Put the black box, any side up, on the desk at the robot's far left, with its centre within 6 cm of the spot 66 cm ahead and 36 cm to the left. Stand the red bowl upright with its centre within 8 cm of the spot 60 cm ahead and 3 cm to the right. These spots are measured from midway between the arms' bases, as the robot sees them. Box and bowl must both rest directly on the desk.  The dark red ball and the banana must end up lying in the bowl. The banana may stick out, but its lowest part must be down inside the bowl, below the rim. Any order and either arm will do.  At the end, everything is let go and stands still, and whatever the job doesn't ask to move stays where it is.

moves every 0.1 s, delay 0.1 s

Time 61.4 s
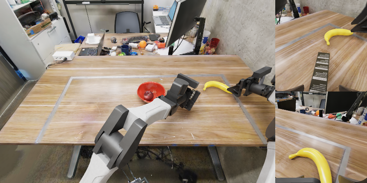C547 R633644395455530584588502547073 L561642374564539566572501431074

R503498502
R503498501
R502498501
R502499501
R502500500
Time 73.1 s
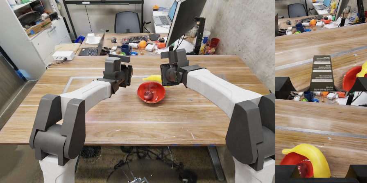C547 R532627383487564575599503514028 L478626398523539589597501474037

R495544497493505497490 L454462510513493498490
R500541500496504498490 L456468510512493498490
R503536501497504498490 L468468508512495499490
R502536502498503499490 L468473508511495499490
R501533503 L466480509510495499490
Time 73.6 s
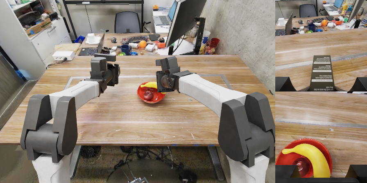C547 R531636381491568573599502510028 L463626401515537592599501484037

R500531503 L459487510510494499490
R500527504 L465488509509495499490
R500524504 L463494509508495500490
R500523503 L463499510508495500490
R500523503 L462501510508494500490
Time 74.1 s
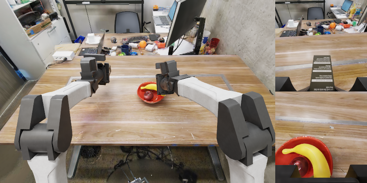C547 R531639382491567573599503510028 L450627403508535593600501491037

R500519502498501498526 L456500513509493500490
R501515502498501498526 L453497515510493500490
R500512501498501499525 L455493516511493500490
R500505500498501499505 L457492516512493500490
R500499500 L460488518513494500490
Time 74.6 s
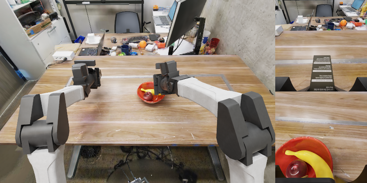C547 R531639382491567573600503510055 L433638405499536593600501500037

R501485497499501499500 L462486519514494500490
R501470494501501500500 L462486520514494500490
R502459489 L465489518514494500490
R502447485 L468491517513495500490
R508445479502500500509 L475494514512496500490
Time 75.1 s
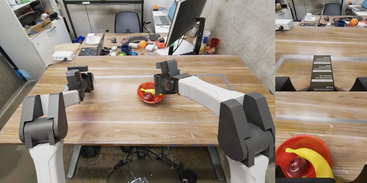C547 R532635379492570571600502509054 L421647408493534594600501507037

R513450474501500500509 L480496512512497500490
R519463468499500499516 L487494510511498500490
R524478462496499498510 L491493508510499500490
R525488461495500498506 L494491506510499500490
R526490466496501498500 L494494504508499499490
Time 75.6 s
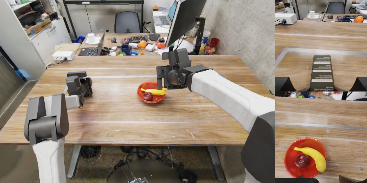C547 R536619369492567574600503508075 L417655409491533594600501509037

R520494475497500498500 L494495502507499499490
R514497482 L494497501506499499490
R508500489498499499500 L494494500505499499529
R506503492497498499500 L494491499504498499529
R506502494497498499500 L494489498504498499528
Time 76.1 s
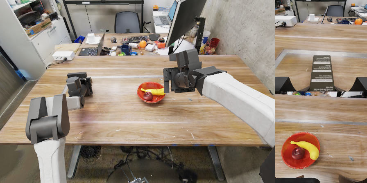C547 R541617364493567573600503507074 L417655410492530595600501509057

R505502494498498499500 L494487498503498499508
R505502494498498499500 L494481497504498499500
R504501495498498499500 L494474496505498499500
R504501495 L494465489507498500500
R504501495 L495454481508499500500
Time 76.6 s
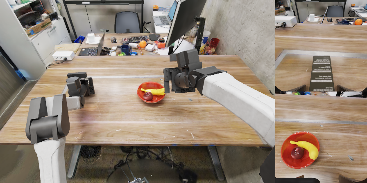C547 R541617364494568573600503506074 L418655409491530595600501509066

R504501495 L495446472507499501500
R504501495 L494440469507499501500
R504501495 L492435471507498501500
R503501495 L491435472506498501500
R502500496 L490438477505498501508
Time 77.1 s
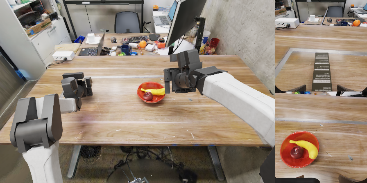C547 R542617363494569572600502507074 L418644399491529595600501509066

R500499496 L491448480503499501508
R500499497 L492459482501499501505
R500498498 L493470482
R500499498 L494480484
R500499498 L496482483
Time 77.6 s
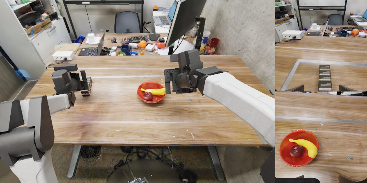C547 R542617363493569572600501508074 L416631396490526596600502510074

R500499498 L497480483
R500498498 L497477483499499500500
R500498498 L497474483
R500498498 L497475485
R500498499 L497481485499499500500
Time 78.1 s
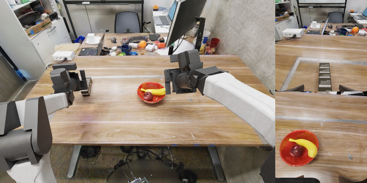C547 R542617363493569572600501508074 L417628394490528596600501510074

R500498499 L497488485498499499500
R500498499 L497492485
R500498499 L497489487
R500498499 L496487488
R500498499 L496486488
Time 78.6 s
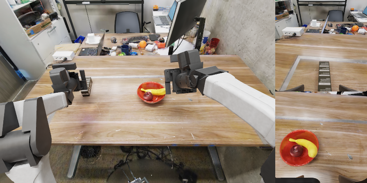C547 R542617363493569572600502508074 L417629393490530595600501510074

L496486488
L496486488
L496486488
L496486489
L496485489
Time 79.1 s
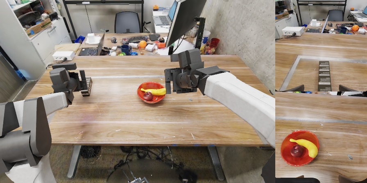C547 R542617363493569572600502508074 L417630392490531595600501510074

L496485491
L497486493
L498487493
L498487493
L498487493
L498487493
L498487493
L498487493
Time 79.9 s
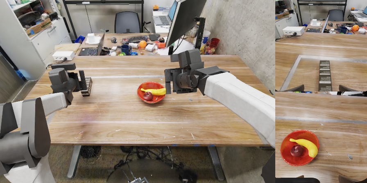C547 R542617362493569572600502508074 L417629392490531595599501510074

L498488494
L498491497
L499498498
L500503499
L500504499
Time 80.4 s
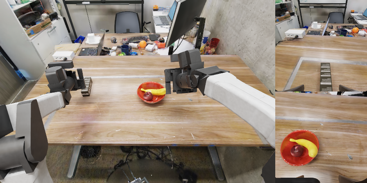C547 R542617362493569572600502508074 L416625390490529595599501510074

L500504499
L500504499
L500504499
L500504499
L500504499
L500504499
L500503500
L500502500
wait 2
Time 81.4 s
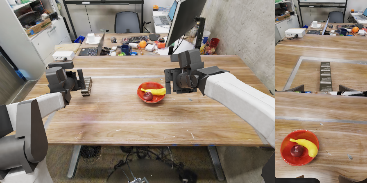C547 R542617362493569572600502508074 L416625390490529595599501510074

hold
hold
hold
hold
hold
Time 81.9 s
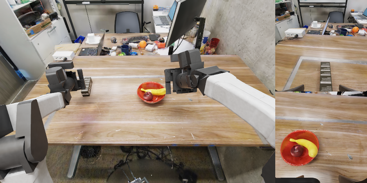C547 R542617362493569572600502508074 L416625390490529595599501510074

done
